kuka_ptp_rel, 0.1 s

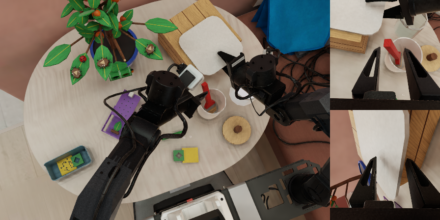R joints 15 108 -33 -46 0 89, 415 -212 101, 81 23 -53, -51 -15 -85, 37. L joints -46 124 -92 7 -20 9, 342 -100 164, 25 -76 -60, -91 -40 13, 34. Camera 165 54 910, 21 -7 -98, -34 -94 0

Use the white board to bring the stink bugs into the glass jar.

R: PTP_REL {A1 0.16, A2 0.28, A3 0.56, A4 -1.01, A5 -0.37, A6 0.06}
R: GRIP(36.1)
L: PTP_REL {A1 0.11, A2 0.35, A3 -0.10, A4 -0.41, A5 -0.26, A6 -0.36}
